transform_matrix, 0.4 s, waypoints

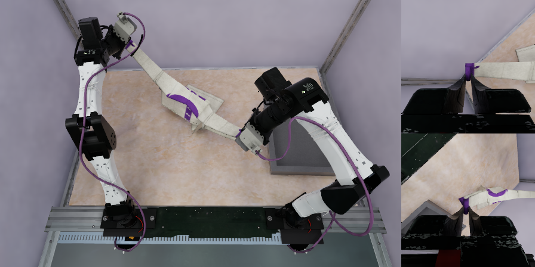R 208 -109 281, -8 57 -82, 58 69 42, 11. L 599 330 310, 87 -33 -36, -48 -70 -53, 11. Camera -173 7 947, 50 3 -87, 1 -100 -3
right matrix: -0.808 0.583 -0.083 0.208 0.443 0.695 0.567 -0.109 0.388 0.421 -0.820 0.281; gripper: 0.011
left matrix: 0.077 -0.484 0.872 0.599 -0.636 -0.697 -0.331 0.330 0.768 -0.529 -0.362 0.310; gripper: 0.011

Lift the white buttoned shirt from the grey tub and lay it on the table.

right matrix: -0.808 0.583 -0.083 0.208 0.444 0.695 0.565 -0.109 0.387 0.420 -0.821 0.281; gripper: 0.000
left matrix: 0.079 -0.487 0.870 0.596 -0.637 -0.696 -0.332 0.329 0.767 -0.528 -0.365 0.310; gripper: 0.000
